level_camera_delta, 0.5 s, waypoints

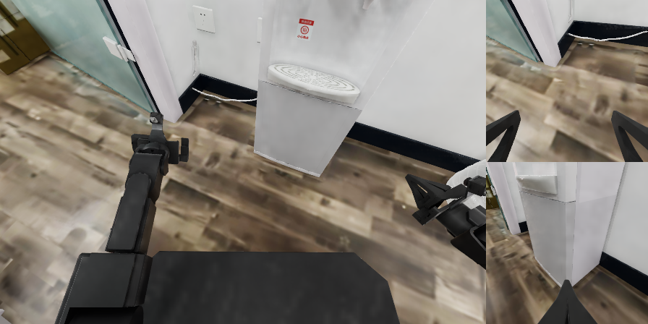R 394 464 226, -39 18 90, 92 0 40, 0. L -234 521 387, -9 54 84, 99 15 0, 99. Base. Camera 827, -1 86 51, 100 1 0

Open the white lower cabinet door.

R500500500500500500500 B524505503
